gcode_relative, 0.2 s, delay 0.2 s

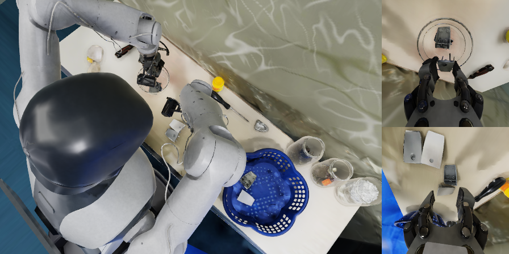R 370 5 75, 0 0 -100, 90 43 0, 54. L 385 280 99, -5 -4 -100, -57 82 0, 32. Camera 125 -229 1137, 19 21 -96, 73 -68 0

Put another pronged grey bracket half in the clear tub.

T1 G91 G1 X1.1 Y3.9 Z-5.1 A-0.1 B-0.1 C0.0 S55.1
T2 G91 G1 X0.0 Y0.0 Z0.0 A0.0 B0.0 C0.0 S0.0
